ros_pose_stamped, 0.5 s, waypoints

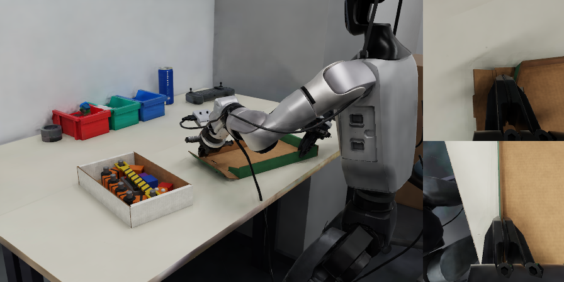R 182 -58 26, 19 60 -78, 95 -32 -2, 2. L 391 117 23, 61 -29 -74, -44 -90 0, 0. Camera -319 966 478, 58 -73 -35, -78 -62 0
right_pose: {position: {x: 0.1825, y: -0.0575, z: 0.0262}, orientation: {x: -0.767, y: -0.547, z: -0.267, w: 0.202}}
right_gripper: {position: 0.0023}
left_pose: {position: {x: 0.3909, y: 0.1169, z: 0.0232}, orientation: {x: 0.908, y: -0.209, z: 0.355, w: 0.079}}
left_gripper: {position: 0.0000}

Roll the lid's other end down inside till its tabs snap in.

right_pose: {position: {x: 0.1825, y: -0.0575, z: 0.0262}, orientation: {x: -0.767, y: -0.547, z: -0.268, w: 0.201}}
right_gripper: {position: 0.0000}
left_pose: {position: {x: 0.3377, y: 0.1612, z: 0.0700}, orientation: {x: 0.906, y: -0.204, z: 0.362, w: 0.079}}
left_gripper: {position: 0.0126}
